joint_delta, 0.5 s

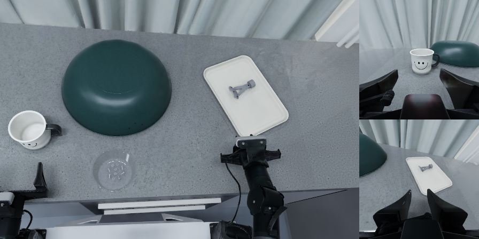R joints -13 41 -30 16 24 -30, 256 -320 120, 85 -9 -52, 2 -98 21, 37. L joints 2 -2 3 -4 10 4, 184 300 69, 99 3 -11, 3 -100 -2, 100. Camera -4 4 847, 40 -17 -90, -4 -99 16

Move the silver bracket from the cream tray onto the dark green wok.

R415753269641612266499
